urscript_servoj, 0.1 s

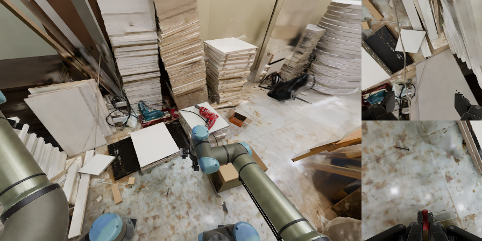R joints 104 -106 121 -105 -90 -259, 316 -86 217, 0 0 -100, 100 8 0, 9. L joints 141 -98 72 -81 -112 49, 265 685 562, 46 -2 -89, 1 100 -2, 88. Camera -73 -12 987, 70 2 -71, 5 -100 2
servoj([1.8222, -1.8488, 2.1117, -1.8379, -1.5740, -4.5287]) # right
rq_move(230) # right
servoj([2.4593, -1.7102, 1.2542, -1.4154, -1.9548, 0.8527]) # left
rq_move(0) # left

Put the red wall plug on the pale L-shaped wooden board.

servoj([1.6020, -1.9416, 2.1218, -1.7491, -1.5744, -4.5659]) # right
rq_move(255) # right
